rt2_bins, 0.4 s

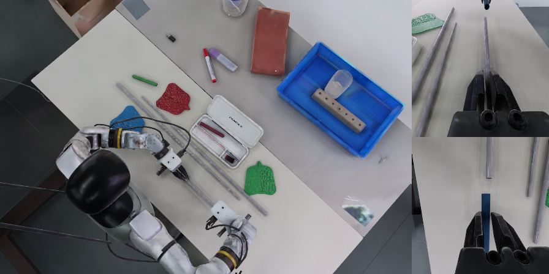R 169 -284 49, 1 25 -97, 100 -6 0, 12. L 188 -82 21, -6 -89 -45, -100 7 0, 7. Camera 65 -269 1431, 19 16 -97, 65 -76 1

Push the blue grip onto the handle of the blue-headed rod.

0 128 132 125 128 129 128 233 128 127 129 129 128 128 255
